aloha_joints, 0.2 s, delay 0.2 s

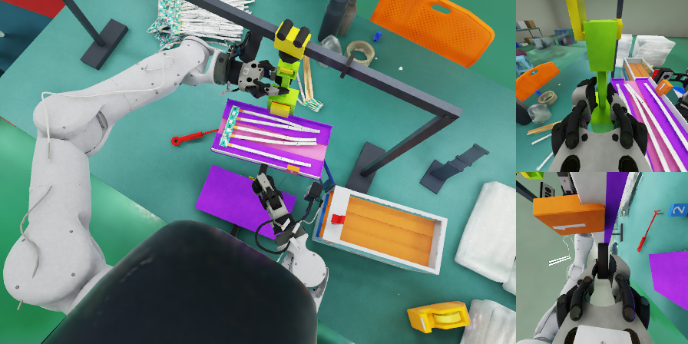R joints 78 94 -109 -122 -12 15 43, 345 73 236, 55 83 -2, -2 -1 -100, 19. L joints 11 -44 -5 -63 31 -54 28, 556 131 323, 27 -96 0, -96 -27 0, 15. Camera 198 -7 982, 20 12 -97, 52 -85 0
[0.189, -0.769, -0.086, -1.100, 0.532, -0.942, 0.492, 0.13, 1.365, 1.645, -1.898, -2.122, -0.204, 0.255, 0.753, 0.16]

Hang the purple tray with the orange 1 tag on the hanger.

[0.189, -0.769, -0.086, -1.100, 0.532, -0.942, 0.492, 0.00, 1.401, 1.657, -1.894, -2.095, -0.205, 0.265, 0.754, 0.00]
